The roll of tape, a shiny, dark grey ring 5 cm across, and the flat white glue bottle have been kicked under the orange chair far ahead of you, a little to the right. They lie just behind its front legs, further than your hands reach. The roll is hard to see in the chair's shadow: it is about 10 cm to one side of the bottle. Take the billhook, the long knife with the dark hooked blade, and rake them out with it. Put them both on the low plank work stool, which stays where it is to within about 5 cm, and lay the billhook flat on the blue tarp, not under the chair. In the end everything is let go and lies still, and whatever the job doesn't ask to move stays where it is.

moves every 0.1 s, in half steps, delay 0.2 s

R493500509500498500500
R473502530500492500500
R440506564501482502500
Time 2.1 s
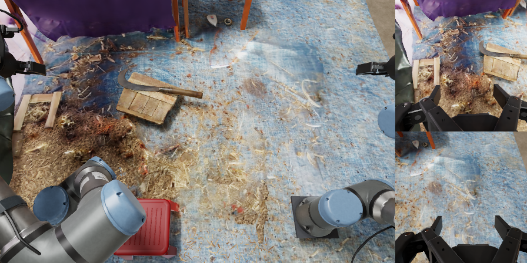C564 R641665384501586552600501496088 L375671386501588548600500498087

R405510600501472504500
R372518628503464505500
R340530645503456505500
R308548655505448505500
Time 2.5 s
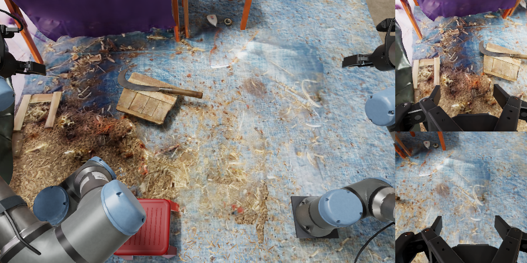C564 R630667396494585552600503508088 L375671386501588548600500498087

R283568656504444507500
R259588649506440508500
R243610634508438509500
R331578581505458504500
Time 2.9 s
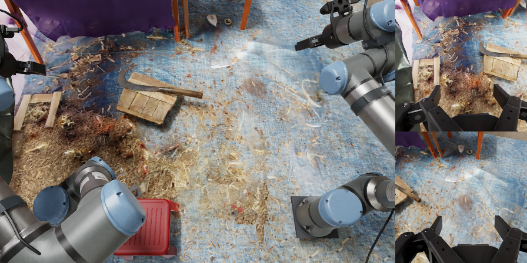C564 R589678427471583548590506543088 L375671386501588548600500498087

R325592564507458506500
R305610554509454507500
R327600546509458507500
R334608527507460506500
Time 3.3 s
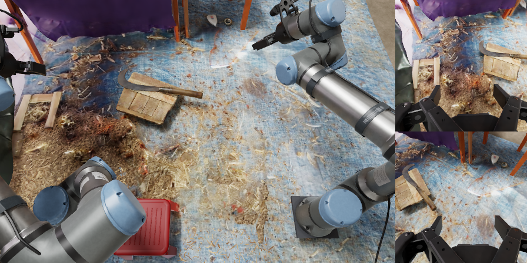C564 R553696442454579541572507569088 L375671386501588548600500498087

R321624513510456509500
R265680501511442512500
R294674478514446510500
R324664462512452510500
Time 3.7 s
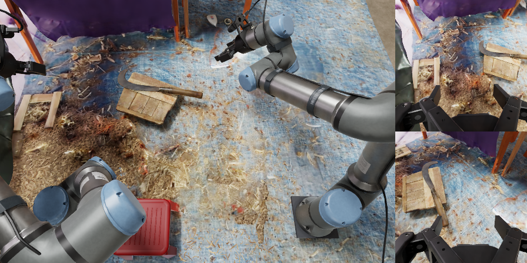C564 R520720445440574530550505587088 L375671386501588548600500498087

R355648454510458509500
R387624453508466509500
R418596460507474506500
R451558474505484504500
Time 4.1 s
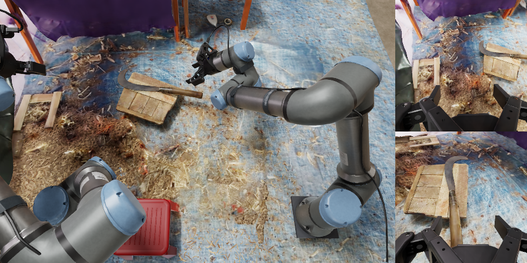C564 R492747438429568516524502597088 L375671386501588548600500498087

R479526488502492501500
R495506496
hold
hold
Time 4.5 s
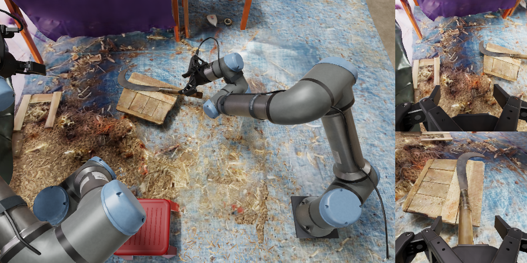C564 R486754434427567513517500599088 L375671386501588548600500498087

hold
R496512499500500500492
R494524498500500500492
R494532498500500500485
R494532500500500500492
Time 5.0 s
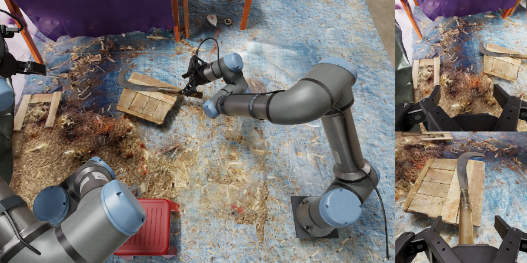C564 R485755434427567513517500599084 L375671386501588548600500498087

R494530500500502500485
R494530500500502500492
R496530499500502500484
R496534499500500500492
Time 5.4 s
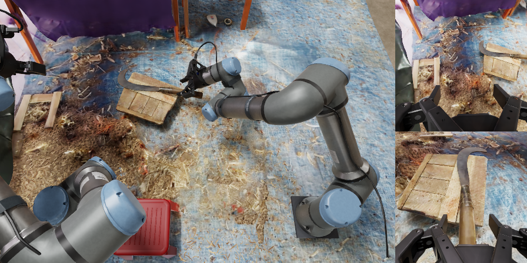C564 R484760434427567513517500598064 L375671386501588548600500498087

R498528499500500500492
R498524499
R500514500
R500512500
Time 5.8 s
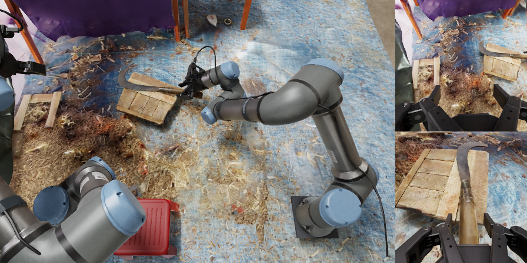C564 R484765434427567513517500598056 L375671386501588548600500498087

R500506500
R500504500
R500502500500500500460
R500504500500500500460
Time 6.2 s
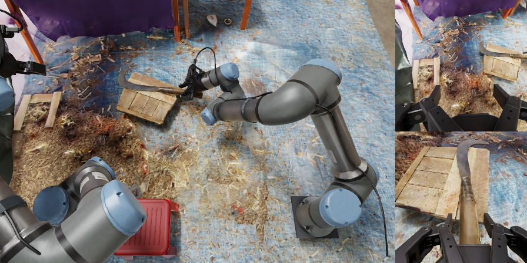C564 R484767434427567513517500598056 L375671386501588548600500498087

R500502500500500500460
R500502500500500500462
R500500500500500500468
R500500500500500500468
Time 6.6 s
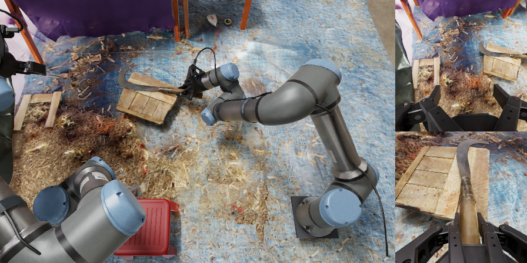C564 R484767434427567513517500598032 L375671386501588548600500498087

R500500500500500500468
hold
R507470504500500506490
R514438510501500513490
R526404518501506513490
R535390524499514510490
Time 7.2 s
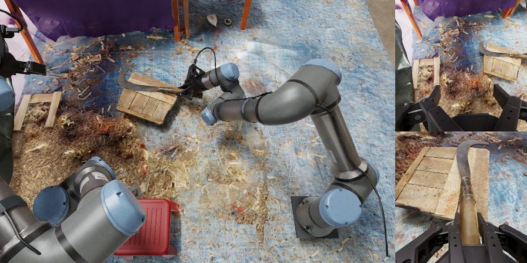C564 R485764434425565513517500599032 L375671386501588548600500498087

R542406527496526499490
R546428530494534492490
R546446530492540485490
R544446529494540486490
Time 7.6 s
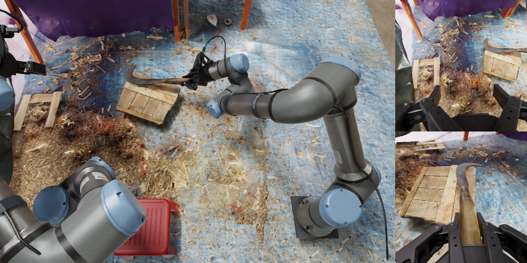C564 R491748439427564522530502595032 L375671386501588548600500498087

R544444529495542488490
R544444529497542489490
R544442529498542493490
R544442527500542494490
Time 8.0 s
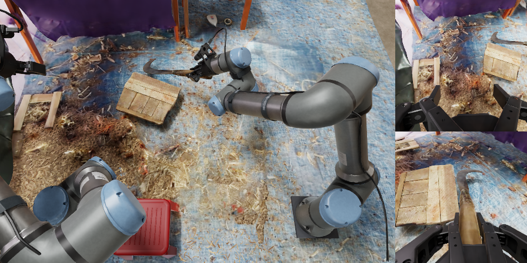C564 R499740444440571536554502584032 L375671386501588548600500498087

R544444527501542496490
R544442527503542497490
R544442529505542497490
R544442529506542500490
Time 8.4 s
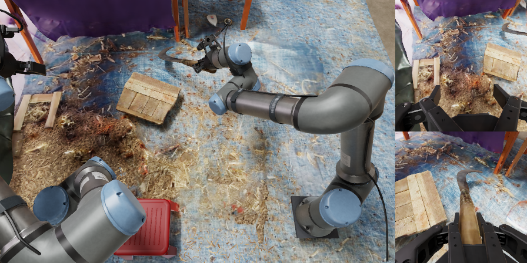C564 R507731449455574550574500567032 L375671386501588548600500498087

R544442529510542501490
R544440529512542503490
R544438529513542506490
R544442527513542506490
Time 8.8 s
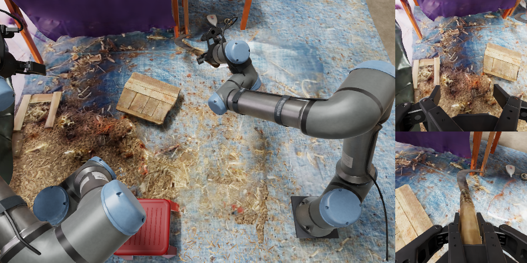C564 R515722455470571564589497545032 L375671386501588548600500498087

R544440529516540509490
R542440527517538507490
R538446526516532509490
R532454520514528508490
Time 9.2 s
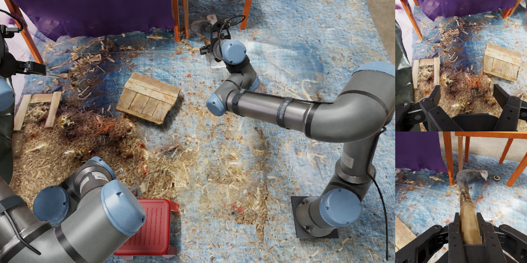C564 R523713460485564575598498521032 L375671386501588548600500498087

R518472511509516507490
R507482504505506504490
R500490500
R500492500
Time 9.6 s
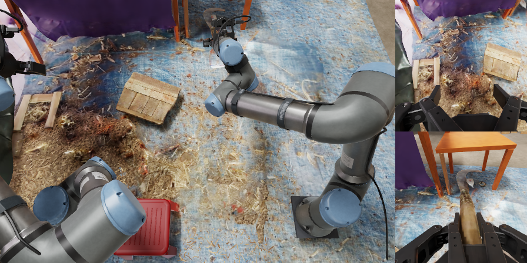C564 R527708462493559580600500509032 L375671386501588548600500498087

R502494501
R502494501
R502494501
R502496501
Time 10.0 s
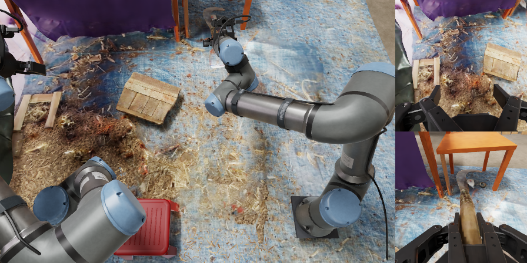C564 R527708462492559580600500510032 L375671386501588548600500498087

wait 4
R495504511
R482518541
R464540583
R452570624502502501490
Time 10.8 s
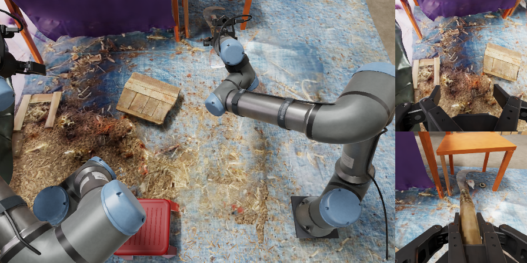C564 R527707463492559581600500509032 L375671386501588548600500498087

R451598655504502501490
R462624670506502500490
R477644674
R494658665504502499490
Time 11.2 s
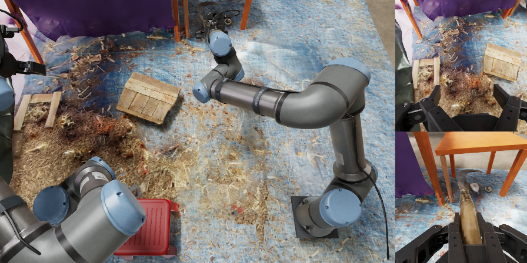C564 R518722490492557582600501509032 L375671386501588548600500498087

R512658647504502499490
R522650619506502500490
R527624587
R521584552
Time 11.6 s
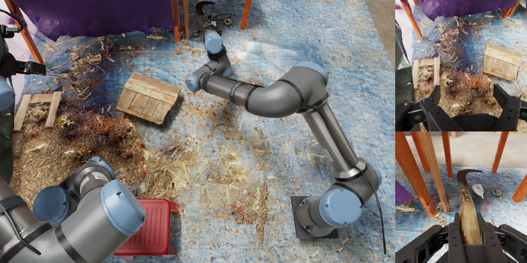C564 R519749517494554584600500508032 L375671386501588548600500498087

R510540524
R501514504
R500504500
R500506500
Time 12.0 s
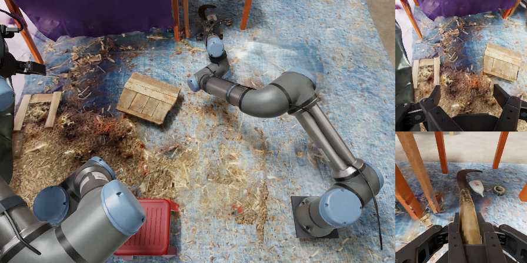C564 R521758523494553585600500507032 L375671386501588548600500498087

R500504500
R500504500
R500504500
R500504500
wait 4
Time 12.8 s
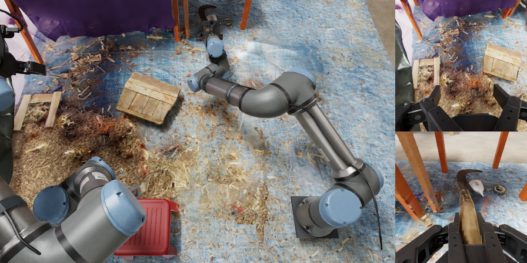C564 R521759523494553584600500507032 L375671386501588548600500498087

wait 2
R498512499
R498524501
R498534501
R498528501
R498528501
R497528503
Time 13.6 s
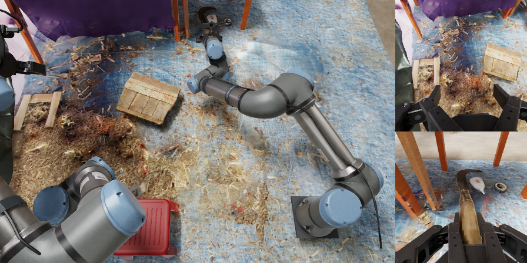C564 R521763524494553584600500507032 L375671386501588548600500498087

R497532503
R498530501
R501528496
R503528490
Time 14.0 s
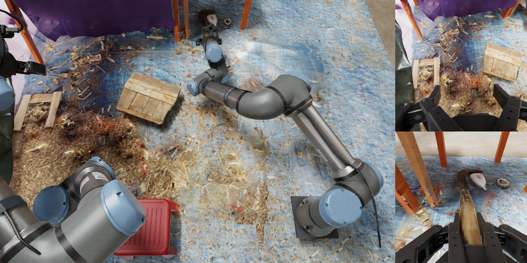C564 R521770524494553584600500507032 L375671386501588548600500498087

R504532485
R501528488
R503518482
R507512475
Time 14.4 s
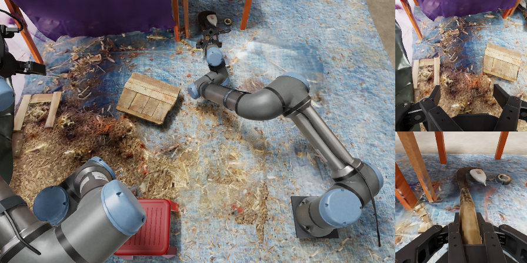C564 R521774522494553585600500507032 L375671386501588548600500498087

R509510467
R508500471
R508498471
R509496469
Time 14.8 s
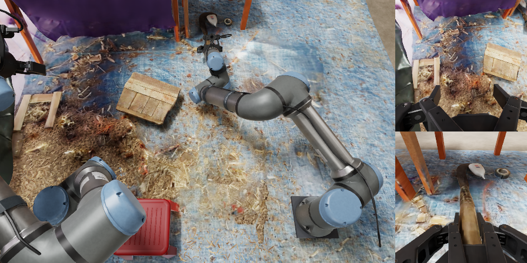C564 R523777518494553584600500507032 L375671386501588548600500498087

R509494469
R507492469
R509492469
R509492467
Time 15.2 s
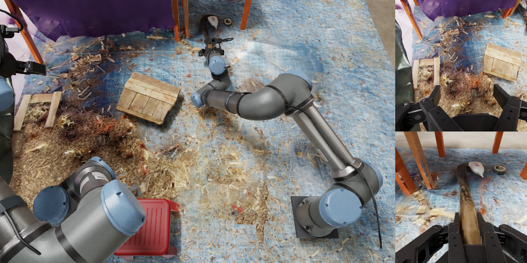C564 R525777513494553584600500507032 L375671386501588548600500498087

R507494477
R505494476
R505494476
R509492467
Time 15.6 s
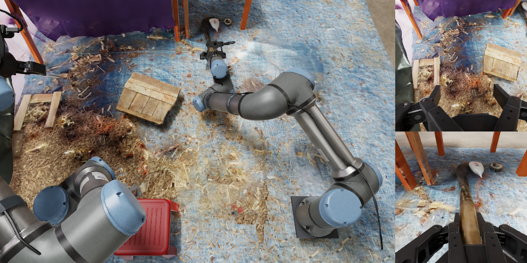C564 R527777508494553584600500507032 L375671386501588548600500498087

R509492467
R509492467
R509494469
R507494477
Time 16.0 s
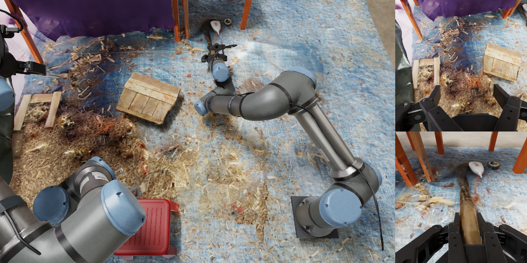C564 R528777502494553584600500507032 L375671386501588548600500498087

R507494477
R507492475
R509492467
R509492467
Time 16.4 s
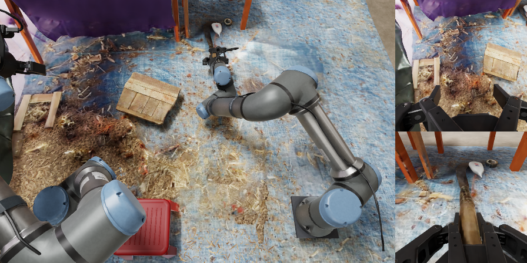C564 R530777498494553584600500507032 L375671386501588548600500498087

R509494467
R509494467
R507494477
R507494477
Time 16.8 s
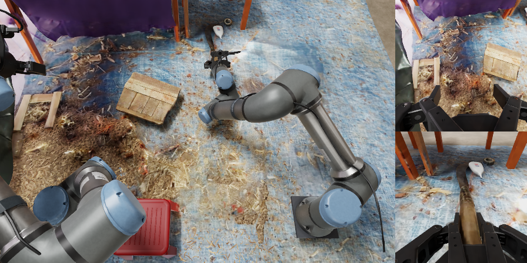C564 R532777492494553584600500507032 L375671386501588548600500498087

R507494475
R509494467
R509494467
R509494467
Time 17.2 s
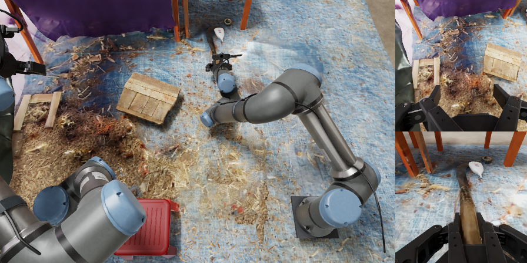C564 R534777488494553584600500507032 L375671386501588548600500498087

R509494467
R507494477
R507494477
R507494475
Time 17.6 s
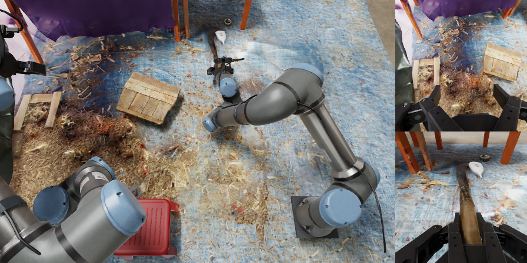C564 R536777482494553584600500507032 L375671386501588548600500498087

R509494467
R509494467
R509494467
R509494467
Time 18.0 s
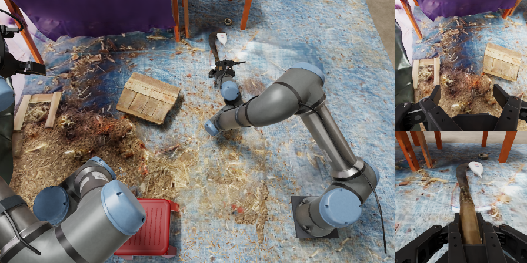C564 R537777477494553584600500507032 L375671386501588548600500498087

R507494477
R507496477
R507496475
R509496467
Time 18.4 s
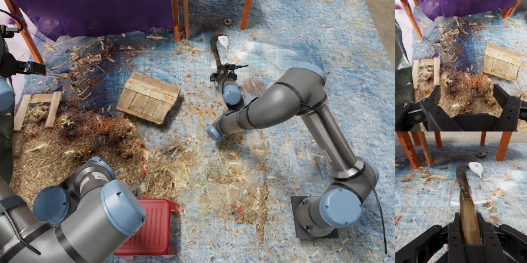C564 R539777473494553584600500507032 L375671386501588548600500498087

R509494467
R509494467
R511494468
R507494475
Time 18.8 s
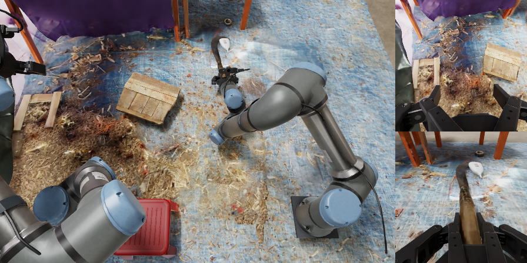C564 R541777467494553584600500507032 L375671386501588548600500498087

R507494475
R508496473
R511496468
R511496468
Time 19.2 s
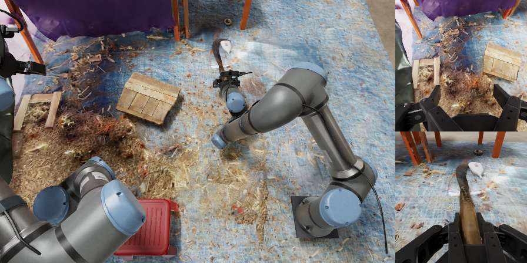C564 R542777462494553584600500507032 L375671386501588548600500498087

R509494467
R509494467
R507494477
R507496477
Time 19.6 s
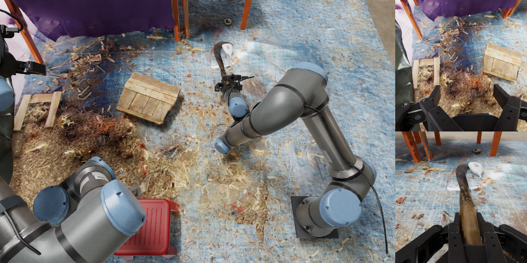C564 R544776457494553584600500507032 L375671386501588548600500498087

R507496475
R509496467
R511496468
R511496468
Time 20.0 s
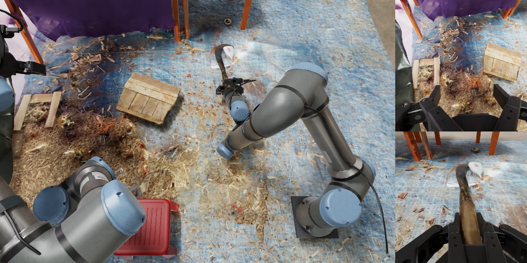C564 R546777452494553584600500507032 L375671386501588548600500498087

R511496468
R507494477
R507496475
R508496473
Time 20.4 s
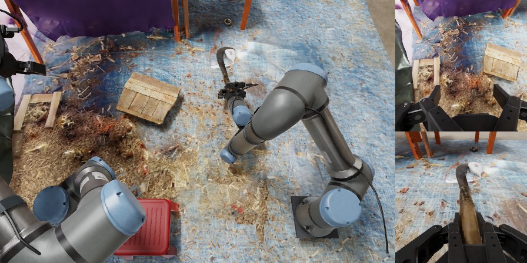C564 R548777447494553584600500507032 L375671386501588548600500498087

R511496468
R511494470
R511496468
R509496467
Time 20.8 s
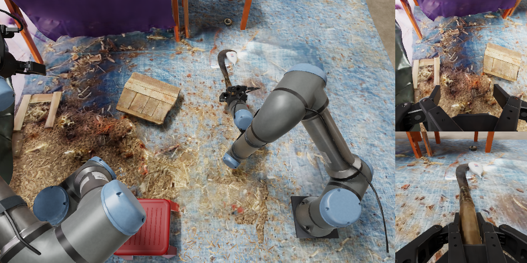C564 R549776442494553584600500507032 L375671386501588548600500498087

R507496475
R507496477
R510496474
R511496468
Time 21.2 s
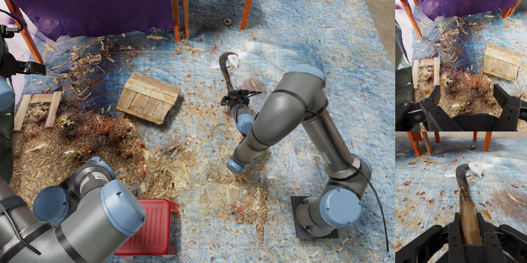C564 R551776438494553584600500507032 L375671386501588548600500498087

R511496468
R509496467
R509496467
R507496477
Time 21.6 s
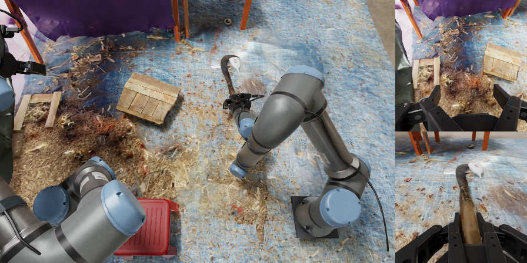C564 R553776432494553584600500507032 L375671386501588548600500498087

R509496477
R510496474
R512496466
R511496468
